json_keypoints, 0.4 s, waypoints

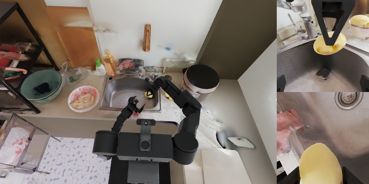R 505 -43 103, -18 45 -88, 75 -51 -42, 52. L 429 34 104, 79 -58 -17, -61 -76 -21, 94. Camera -183 35 1170, 55 1 -84, 4 -100 1
{"right": {"points": [526.5, -97.0, 207.7, 477.6, -25.1, 117.6, 531.4, -61.6, 87.7]}, "left": {"points": [333.7, 104.3, 124.4, 394.1, -9.4, 91.7, 463.7, 77.9, 115.8]}}

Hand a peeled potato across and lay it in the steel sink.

{"right": {"points": [535.5, -80.8, 193.2, 493.5, -20.9, 96.7, 516.8, -36.1, 82.3]}, "left": {"points": [334.5, 104.6, 124.3, 394.7, -9.2, 91.8, 464.2, 77.4, 115.7]}}
